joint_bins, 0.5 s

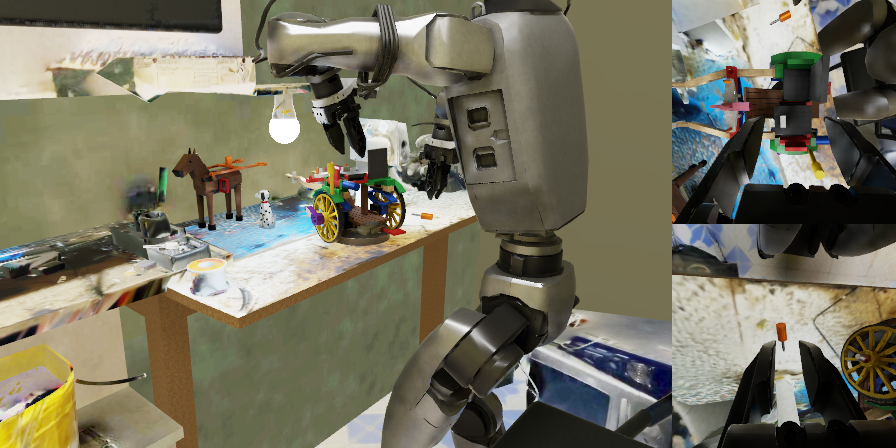R joints -78 -76 97 -32 -39 -20 45, 181 -138 54, 8 10 -99, -7 99 10, 21. L joints -95 60 -73 -18 -37 49 -63, 239 43 154, -14 -36 -92, -96 28 4, 56. Camera -363 749 302, 64 -71 -29, -74 -67 0

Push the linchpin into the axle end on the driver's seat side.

133 139 118 128 119 124 148 66 128 128 128 128 128 128 128 179
